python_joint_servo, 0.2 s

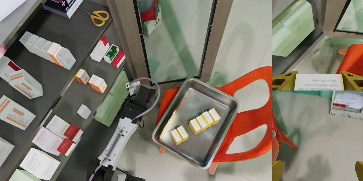R joints -63 92 96 -60 -48 -49, 279 -503 320, 84 1 -55, 2 -100 1, 94. L joints -12 84 76 -52 -22 -34, 362 216 223, 53 28 -80, 47 -88 0, 50. Camera -3 -1 1289, 35 20 -92, 23 -96 -12
right.servo_j([-1.100, 1.598, 1.668, -1.055, -0.843, -0.853])
right.gripper.move(0.094)
left.servo_j([-0.213, 1.464, 1.325, -0.914, -0.387, -0.596])
left.gripper.move(0.050)

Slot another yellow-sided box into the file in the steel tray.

left.servo_j([-0.302, 1.415, 1.275, -0.837, -0.229, -0.399])
left.gripper.move(0.010)
